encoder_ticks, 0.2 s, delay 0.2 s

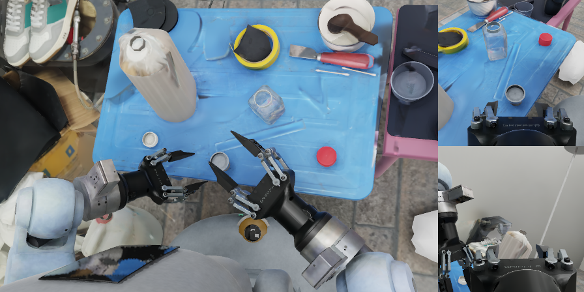R joints -116 72 35 134 -3 27 -32, 261 -49 706, 68 73 0, 69 -64 35, 63. L joints 88 -73 -26 -136 35 42 71, 258 49 541, 30 -58 -76, -89 -46 0, 63. Camera 143 -212 1333, 19 26 -95, 1 -96 -26
723,2872,2449,3572,2016,2350,1686,63,3047,1220,1756,499,2444,2528,2853,63

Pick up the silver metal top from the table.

724,2871,2448,3571,2016,2350,1687,62,3026,1201,1797,539,2463,2522,2824,62
